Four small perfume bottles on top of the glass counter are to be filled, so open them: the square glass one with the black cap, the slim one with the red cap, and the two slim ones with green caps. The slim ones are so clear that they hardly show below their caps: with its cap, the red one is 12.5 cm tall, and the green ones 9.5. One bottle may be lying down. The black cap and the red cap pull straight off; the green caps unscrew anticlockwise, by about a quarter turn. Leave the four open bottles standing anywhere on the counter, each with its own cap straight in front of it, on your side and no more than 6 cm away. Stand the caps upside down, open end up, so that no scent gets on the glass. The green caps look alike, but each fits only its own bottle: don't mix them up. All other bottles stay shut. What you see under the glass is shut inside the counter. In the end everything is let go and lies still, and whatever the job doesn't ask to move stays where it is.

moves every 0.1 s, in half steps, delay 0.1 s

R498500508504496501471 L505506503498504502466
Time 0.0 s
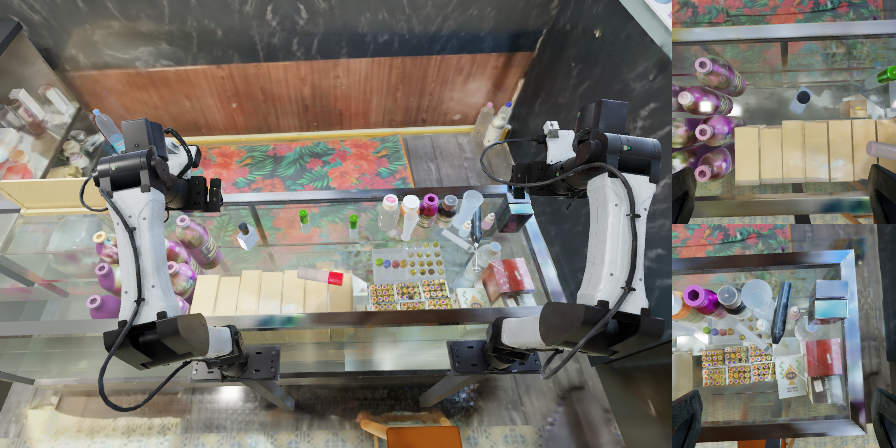C557 R601652371501588548600501496098 L423649359499589546600502499098

R495502515506494499471 L509512506498508502466
R488502536515484499484 L524526513493520505482
R480498555525476499500 L534540522488530508500
R470492573535466499500 L547552529485540513500
R463486586543458499500 L553558530484546515500
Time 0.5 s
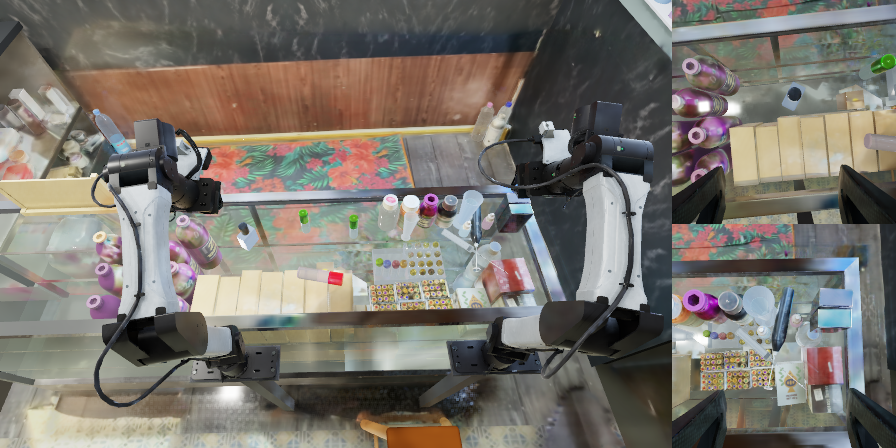C557 R600654375499586550600501501070 L426653361502591542600502490064

R457478593550454496500 L556560526486550517500
R453470594554454495500 L556558524488550518500
R447464593557452494500 L555556520488552518500
R445458593559452494500 L557556519488552520500
R444454588559452492500 L557556512488552520500
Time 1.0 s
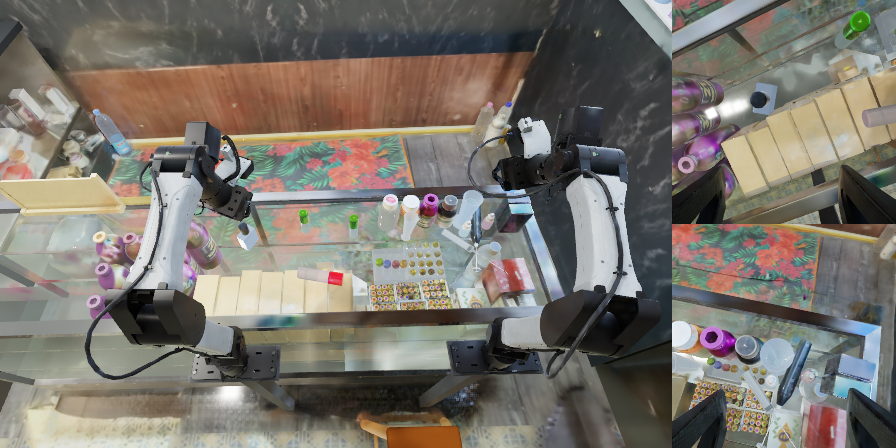C557 R593657390485574565597498524070 L438664365506595531591507459064

R443454586559454492500 L558558506488552520500
R440456581557454490500 L557558500486552517500
R438460579557454490500 L558558498486552517500
R439464575557454490500 L557558492486552519500
R438466570555456489500 L556558488488554520500
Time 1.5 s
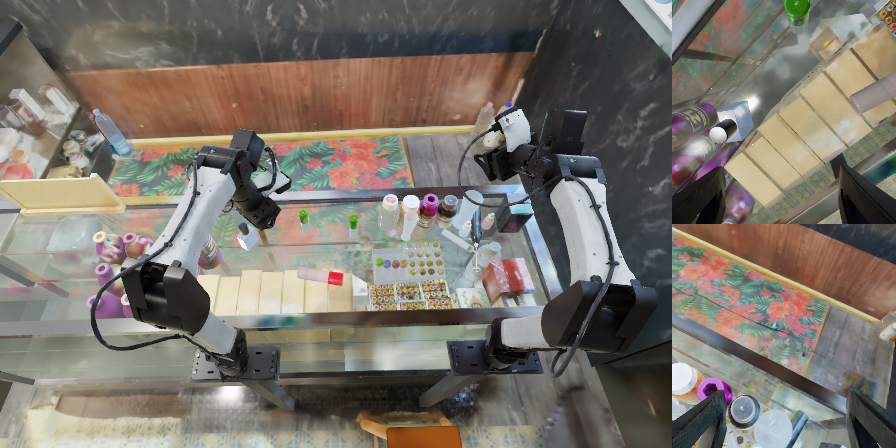C557 R583654404470555578588484545070 L450674367505598520572510431064

R436464562558456488500 L555558481488554520500
R434460557558456486500 L552558478486554519500
R434460549560458486500 L550558476486554519500
R435460543560458486500 L549558472486554519500
R433464535560458486500 L546558467486554519500
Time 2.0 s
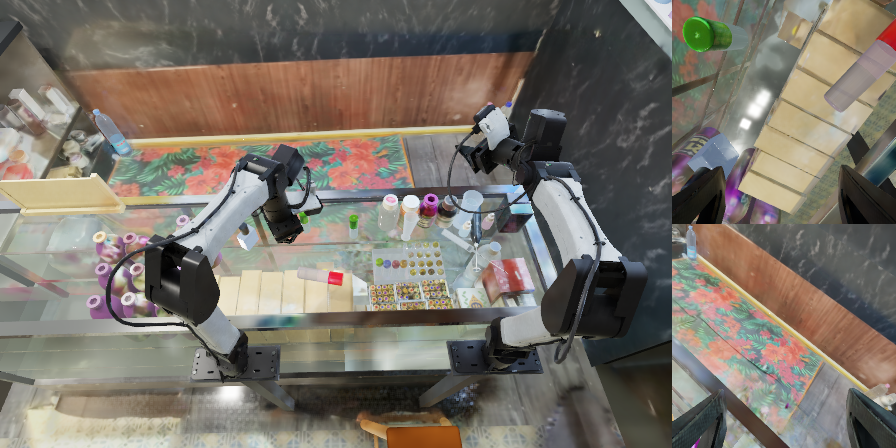C557 R573652414454536581574465558070 L462685364501599511544510411064

R434464529560460486500 L545556463486554519500
R434464521561460484500 L539556459485554521500
R433466514561462484500 L538558457487554522500
R435468506563462485500 L532558454487552522500
R436472501563462485500 L528558455487550522500
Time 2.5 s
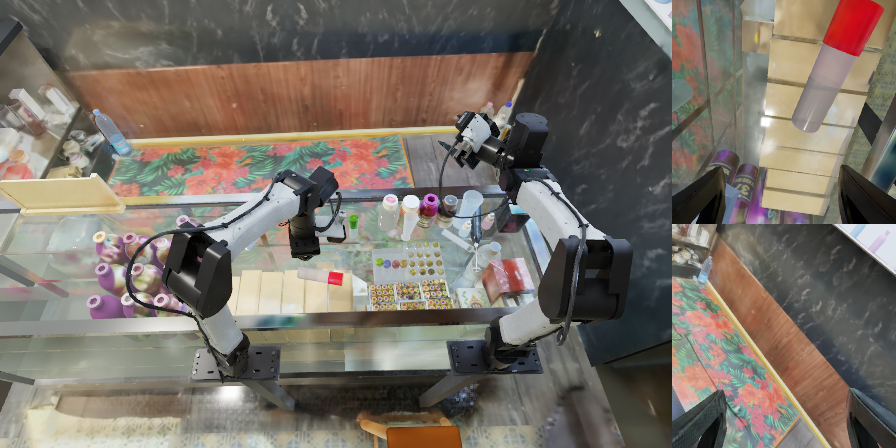C557 R561650418438517577558443559070 L473695359494600506511506401064

R438476493561464484500 L519558461488542520500
R439476487561466484500 L509558467490536518500
R442480477563466485500 L497550477491524514500
R442484473563466485500 L493540486494516511500
R446490466561468484500 L491524492496510507500
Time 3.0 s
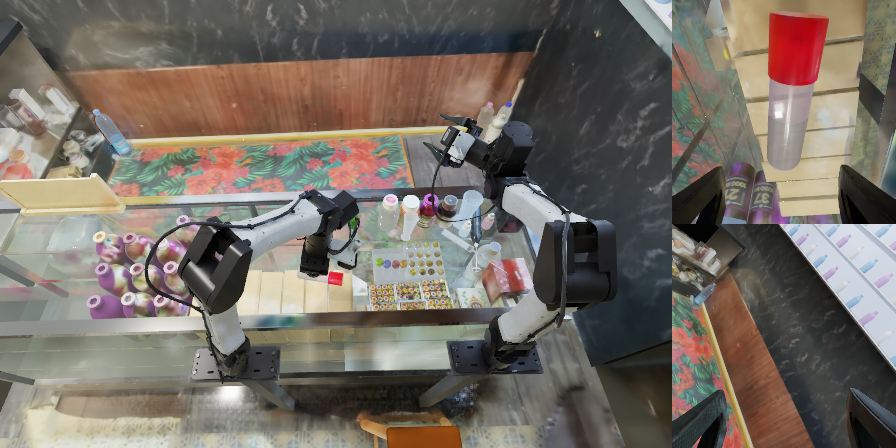C557 R551649417425500566541423548070 L478705353487599503488501401064

R447490462561468484500 L489516494496508507500
R449494454563470485500 L490510492494506507500
R451498451563470485500 L488508489494506509500
R456504448558474486500 L486508487494506509500
R462502449554476487500 L486508487494506509500
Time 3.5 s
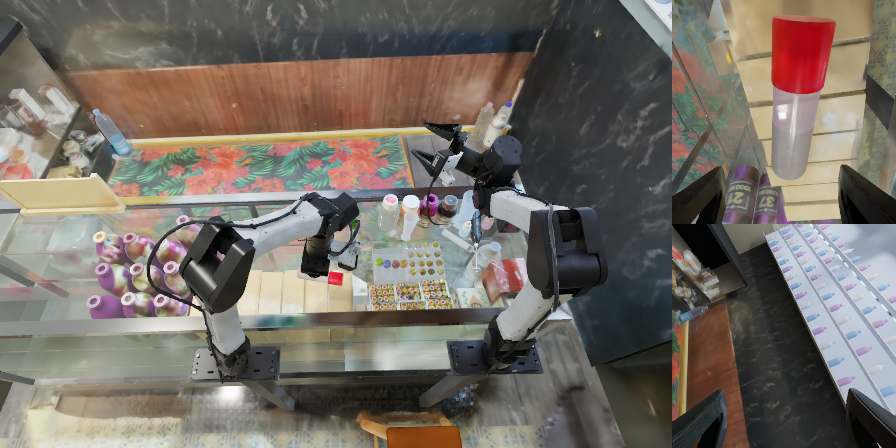C557 R541650409414489549527408527070 L478706354487599504487503401064

R469500454547480490500 L486508487494504509500
R478500469532486493500 L490504488494502507500
R483504474526490495500 L490502490495502505500
R484508478522492494500 L492500490495500503500
R484512480519492496500 L491498492
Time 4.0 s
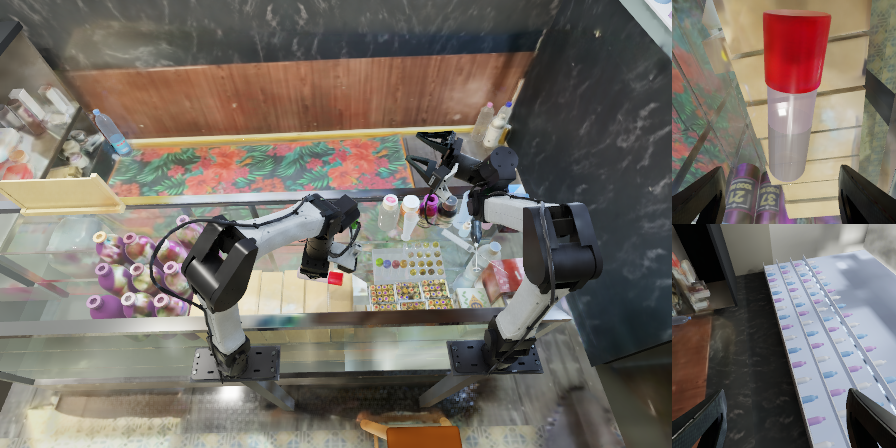C557 R537650401409483537521402507070 L478707354485599503484501401064

R483514482515492495500 L493498492
R485514483513492497500 L497498495
R487514483513494497500
R487514485513494497500
R490514490509496498500
